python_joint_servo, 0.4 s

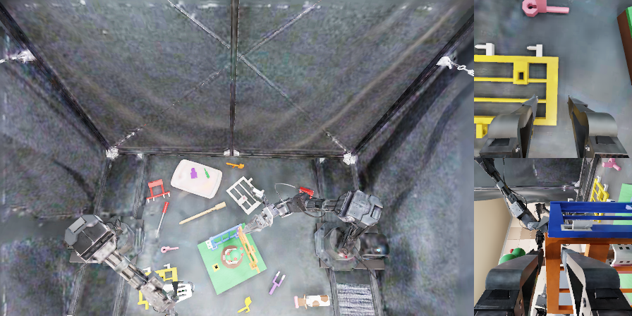R joints -29 8 51 118 74 -62, 16 -56 183, -48 88 0, -1 -1 -100, 18. L joints -39 10 27 11 66 31, -169 213 50, 26 5 -97, 22 -98 0, 39. Camera -197 -1 1249, 44 -2 -90, 2 -100 3
right.servo_j([-0.502, 0.133, 0.885, 2.052, 1.295, -1.079])
right.gripper.move(0.018)
left.servo_j([-0.688, 0.178, 0.465, 0.194, 1.146, 0.541])
left.gripper.move(0.039)

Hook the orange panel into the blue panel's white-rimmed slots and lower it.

right.servo_j([-0.501, 0.151, 0.891, 2.059, 1.300, -1.107])
right.gripper.move(0.000)
left.gripper.move(0.040)
